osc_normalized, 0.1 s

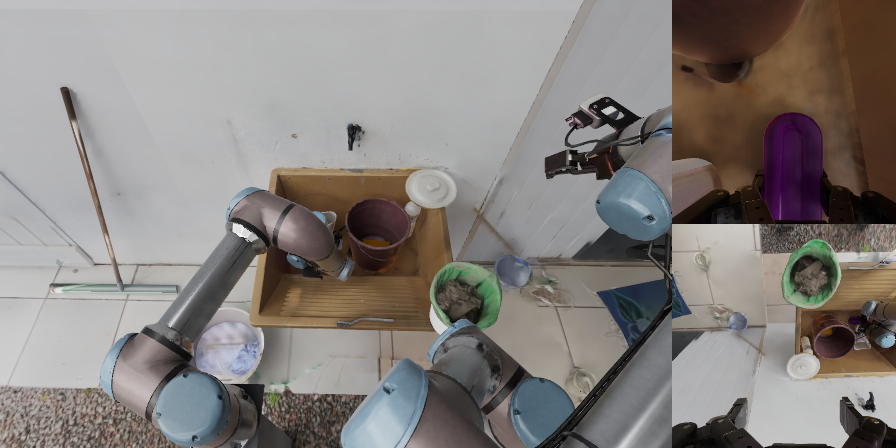R 378 -373 1293, 47 1 -88, 2 100 3, 88. L 656 135 417, 5 -1 -100, -98 18 -6, 51. Camera -104 45 1856, 54 2 -84, 2 -100 -1

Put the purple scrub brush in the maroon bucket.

[0.000, 0.000, 0.000, 0.000, 0.000, 0.000, -1.00, 0.000, 0.000, 0.013, 0.000, 0.000, 0.000, 0.75]
